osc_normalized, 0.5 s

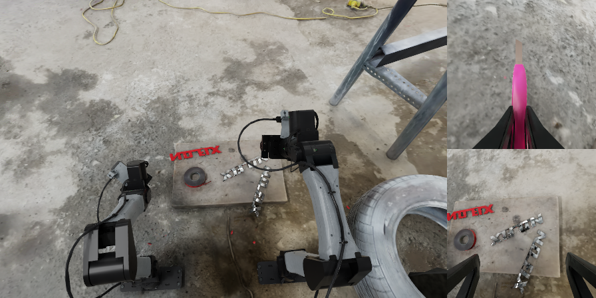R 327 -191 276, 60 16 -78, 5 -99 -16, 88. L 352 321 44, 62 42 -66, 73 -62 29, 13. Camera -104 -1 949, 53 -3 -85, -5 -100 1

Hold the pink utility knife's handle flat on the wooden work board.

[0.212, 0.354, -0.089, 0.238, -0.091, 0.015, -0.55, 0.050, -0.064, 0.079, -0.264, -0.248, -0.020, 0.87]
